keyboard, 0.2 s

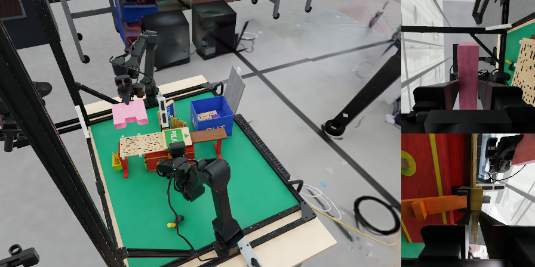R -102 903 807, -20 0 98, -1 -100 0, 12. L -298 755 897, 29 4 -96, -3 100 3, 28. Camera 1052, 0 71 70, 100 0 0

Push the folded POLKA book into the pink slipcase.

R> a5 r21 s1 x12 L> x28
